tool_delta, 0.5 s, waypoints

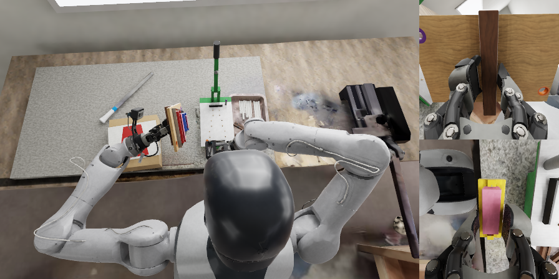R 51 947 260, -42 90 -8, -3 8 100, 33. L -145 767 329, 88 -28 37, -4 -84 -55, 22. Camera 1015, -1 94 34, 100 1 0

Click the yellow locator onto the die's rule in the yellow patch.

R583533416520569551487 L500500500500500500487
